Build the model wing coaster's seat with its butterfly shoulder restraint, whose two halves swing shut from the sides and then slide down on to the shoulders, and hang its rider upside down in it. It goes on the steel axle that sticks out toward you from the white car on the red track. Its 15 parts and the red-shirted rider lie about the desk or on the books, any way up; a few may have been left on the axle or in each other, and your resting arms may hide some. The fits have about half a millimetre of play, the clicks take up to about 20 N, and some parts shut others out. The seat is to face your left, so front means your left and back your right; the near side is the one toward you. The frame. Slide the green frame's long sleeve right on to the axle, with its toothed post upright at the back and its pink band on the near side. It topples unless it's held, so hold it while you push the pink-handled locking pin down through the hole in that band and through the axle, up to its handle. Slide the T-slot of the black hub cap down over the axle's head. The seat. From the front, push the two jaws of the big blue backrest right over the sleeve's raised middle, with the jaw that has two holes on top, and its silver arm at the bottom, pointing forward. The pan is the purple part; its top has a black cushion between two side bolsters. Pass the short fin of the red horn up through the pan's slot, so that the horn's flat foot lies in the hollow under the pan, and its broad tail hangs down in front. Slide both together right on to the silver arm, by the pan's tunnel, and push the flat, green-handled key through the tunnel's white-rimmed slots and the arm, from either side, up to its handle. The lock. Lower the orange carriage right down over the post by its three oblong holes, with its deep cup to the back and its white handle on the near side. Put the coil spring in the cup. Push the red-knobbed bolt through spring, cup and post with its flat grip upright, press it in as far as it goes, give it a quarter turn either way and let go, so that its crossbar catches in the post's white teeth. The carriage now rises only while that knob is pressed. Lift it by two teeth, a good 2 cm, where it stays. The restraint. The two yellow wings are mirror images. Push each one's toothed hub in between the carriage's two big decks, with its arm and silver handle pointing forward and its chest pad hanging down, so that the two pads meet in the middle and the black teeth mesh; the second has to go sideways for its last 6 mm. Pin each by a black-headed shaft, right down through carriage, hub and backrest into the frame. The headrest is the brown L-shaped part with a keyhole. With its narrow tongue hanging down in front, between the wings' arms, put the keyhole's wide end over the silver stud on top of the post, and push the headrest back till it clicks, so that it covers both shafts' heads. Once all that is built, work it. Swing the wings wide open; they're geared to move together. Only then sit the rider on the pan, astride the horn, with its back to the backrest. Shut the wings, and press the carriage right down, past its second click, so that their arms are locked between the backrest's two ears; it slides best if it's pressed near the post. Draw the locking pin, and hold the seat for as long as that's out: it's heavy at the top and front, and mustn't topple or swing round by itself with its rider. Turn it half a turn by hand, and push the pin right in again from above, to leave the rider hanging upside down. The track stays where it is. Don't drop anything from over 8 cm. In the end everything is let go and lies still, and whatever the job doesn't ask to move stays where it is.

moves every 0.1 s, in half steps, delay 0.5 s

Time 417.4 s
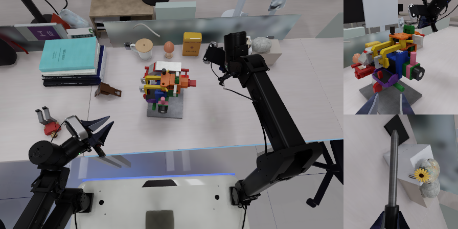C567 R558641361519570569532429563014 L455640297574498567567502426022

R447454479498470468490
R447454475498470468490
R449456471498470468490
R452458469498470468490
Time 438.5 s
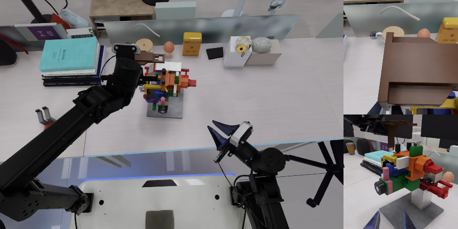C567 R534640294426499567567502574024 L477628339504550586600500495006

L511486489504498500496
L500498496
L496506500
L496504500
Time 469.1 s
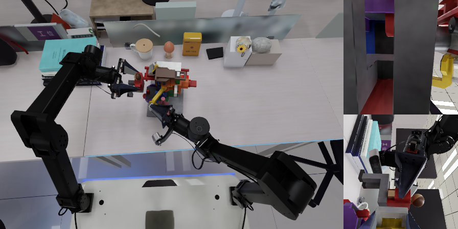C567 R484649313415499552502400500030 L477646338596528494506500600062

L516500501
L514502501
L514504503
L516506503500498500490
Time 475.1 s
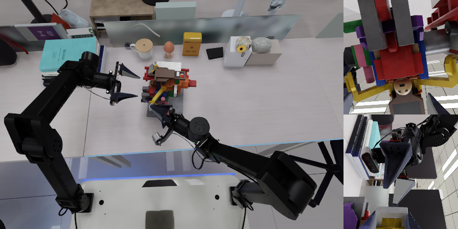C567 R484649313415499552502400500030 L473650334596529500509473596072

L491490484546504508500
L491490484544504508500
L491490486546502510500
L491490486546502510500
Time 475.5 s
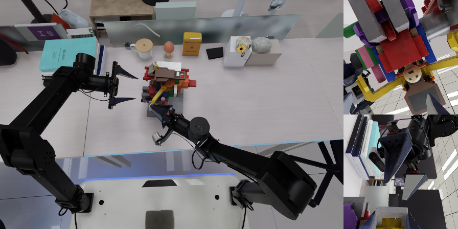C567 R484649313415499552502400500030 L472647330595532506513446583072

L491490486546502510500
L489492483546504510500
L489492483546504510500
L489492485546502510500
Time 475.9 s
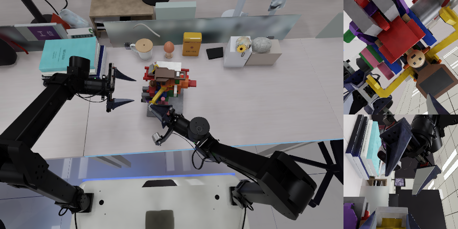C567 R484649313415499552502400500030 L470645326593534513518426565072

L491492486546502510500
L491492486545502512500
L489494485545500512500
L489494485545500512500
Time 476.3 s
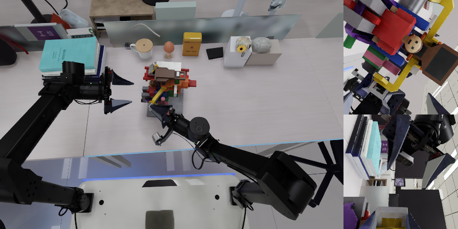C567 R484649313415499552502400500030 L469643322592534519523413543072

L489494487545500512500
L489494487545500512500
L489494487545500514500
L489494487545500514500
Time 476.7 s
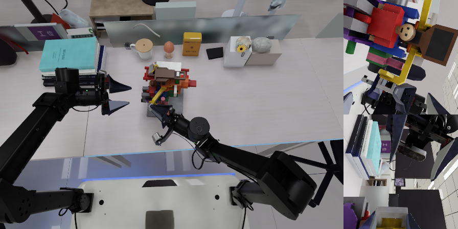C567 R484649313415499552502400500030 L467642319590534526529407521072

L489496487545498514500
L487496487545498514500
L487494487547498514500
L489496487545498514500
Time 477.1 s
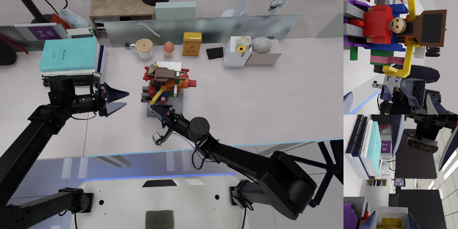C567 R484649313415499552502400500030 L466641315589532534535406496072

L489496487545498514500
L487496487545496516500
L487494487545496516500
L487496487545496516500
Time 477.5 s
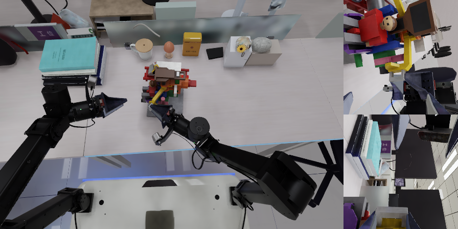C567 R484649313415499552502400500030 L464640311587528542542414471072

L487498487545494516500
L487498487545494516500
L487496487545494516500
L487496487545492516500
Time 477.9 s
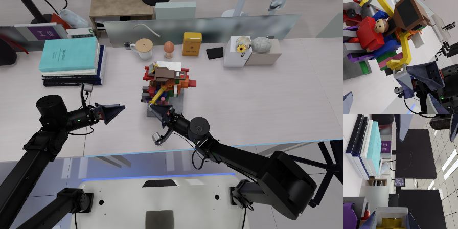C567 R484649313415499552502400500030 L462640307584522549549430448072

L487496487543492516500
L487496487543492516500
L487498487543492516500
L488498493529492512500
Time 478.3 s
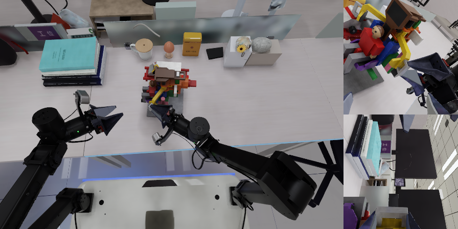C567 R484649313415499552502400500030 L460640304582517555555448434072

L490496495526492509500
L488498495526492509500
L488500493527492511500
L488498493527492511500
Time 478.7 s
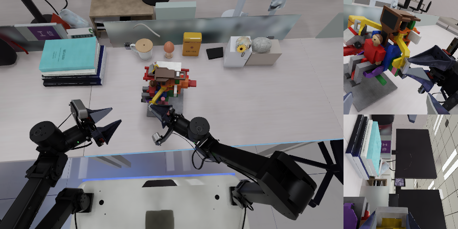C567 R484649313415499552502400500030 L458641300579509561561472426072

L488500491529492512500
L490500495524492509500
L494498500514494505500
L496496504508496500500
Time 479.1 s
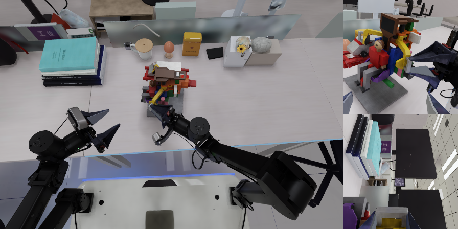C567 R484649313415499552502400500030 L457641298577504564564487424072

L496500504
L496498504
L496498504
L496500504
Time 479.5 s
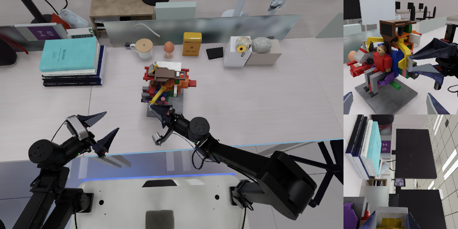C567 R484649313415499552502400500030 L456640297575499566566501425072

hold
hold
hold
hold
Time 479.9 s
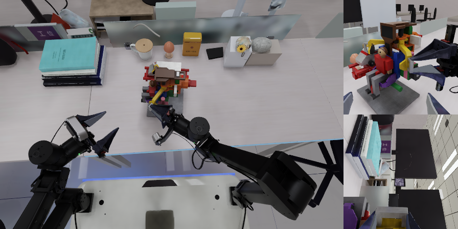C567 R484649313415499552502400500030 L456640297575498566566501425072

R492502504502508500490
R486504509502518498490
R481502513502526498490
R479502517500532498490
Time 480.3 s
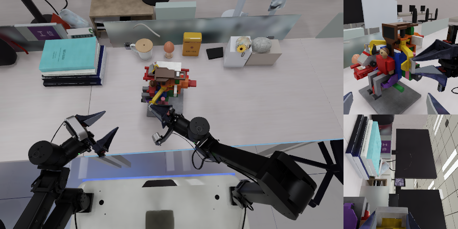C567 R484649313415499552502400500030 L455640297575498567567502425072

R481502519500536498490
R481502521500536500490
R483502523498536500490
R485500523498538500490
R487500525498538500490
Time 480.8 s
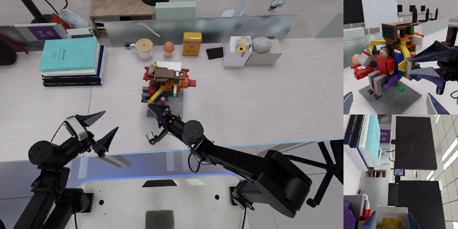C567 R481650315424499565501400499030 L455640297575498567567502425072

R489500525498538500490
R491500528498538500490
R491502528498538500490
R493500528498538500490
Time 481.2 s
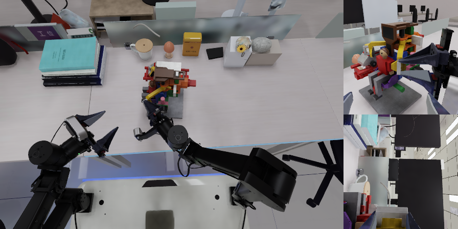C567 R478650319442499581500400499030 L455640297575498567567502425072

R495500528498538500490
R497502528498536500490
R499500526500530500490
R501500518500522498490
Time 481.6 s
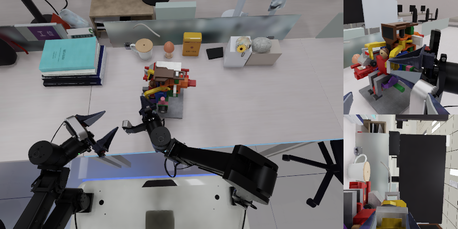C567 R476650324464499593500400499030 L455640297575498567567502425072

R501502516498520498490
R501502518498520498490
R503500516498520500490
R503500516500518500490
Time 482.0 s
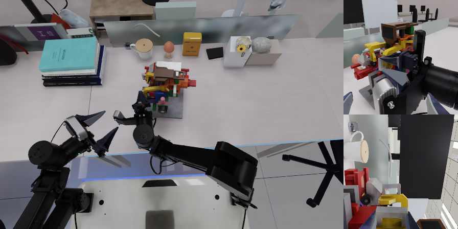C567 R475649329487499599501400499030 L455640297575498567567502425072

R503500516500518500490
R503500512500512498490
R502500506
R502500504
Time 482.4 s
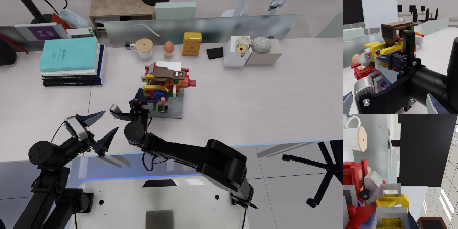C567 R475650332499500600500400500030 L455640297575498567567502425072

R502500504
R502500504
R502500504
hold
